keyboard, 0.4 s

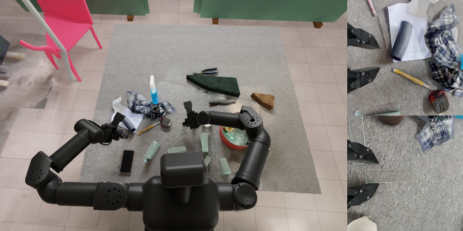R 91 1218 480, -7 96 29, 97 0 24, 44. L -334 1137 379, 18 94 30, 86 1 -52, 42. Camera 1238, -1 91 41, 100 2 0

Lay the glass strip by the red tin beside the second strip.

R> d3 r40 s11
